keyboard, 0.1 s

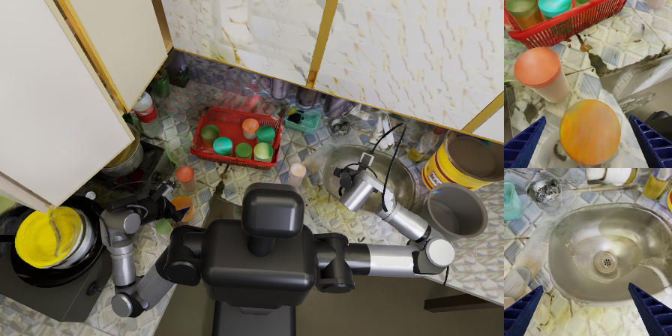R 422 1061 528, 30 73 61, 90 0 -44, 103. L -275 1123 448, 51 66 55, 73 1 -68, 102. Camera 1269, 1 88 47, 100 -1 0

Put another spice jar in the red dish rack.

L> f5
